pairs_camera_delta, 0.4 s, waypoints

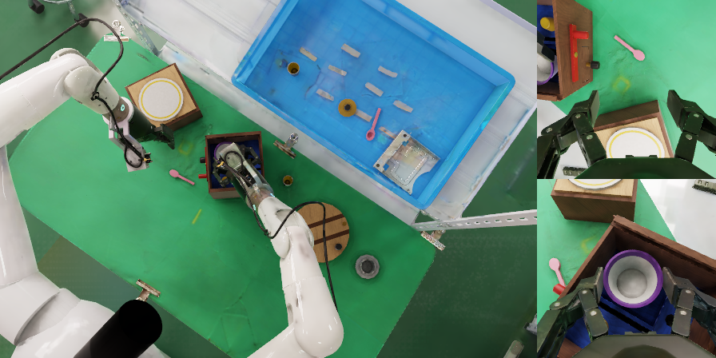R -115 -70 1445, -40 -48 78, 83 -55 9, 67. L -291 -80 1383, 17 29 94, -98 17 12, 78. Camera 1539, 0 -16 -99

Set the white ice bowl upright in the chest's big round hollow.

R: position x=+1 y=+1 z=+8 rotation rx=-0.1 ry=+0.0 rz=-0.9 grip=-13 | L: rotation rx=+0.0 ry=+0.0 rz=+0.1 grip=+1
